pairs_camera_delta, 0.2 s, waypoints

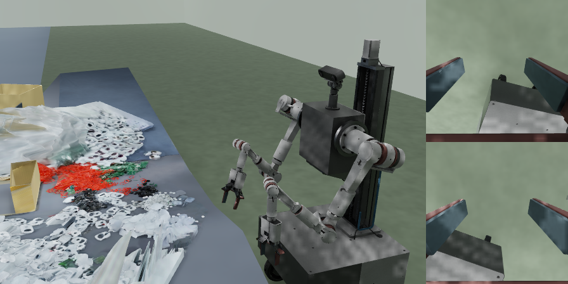R 82 328 2241, -26 96 12, -63 -27 72, 78. L 234 487 1812, 1 94 35, -57 -28 77, 78. Base. Camera 872, 0 -94 -34

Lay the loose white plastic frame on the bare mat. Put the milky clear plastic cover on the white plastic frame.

R: position x=+0 y=-13 z=-5 rotation rx=+0.0 ry=+0.0 rz=+0.0 | L: position x=+0 y=-13 z=-5 rotation rx=+0.0 ry=+0.0 rz=-0.1 | base forward=+0 left=+0 turn_left=+0.0
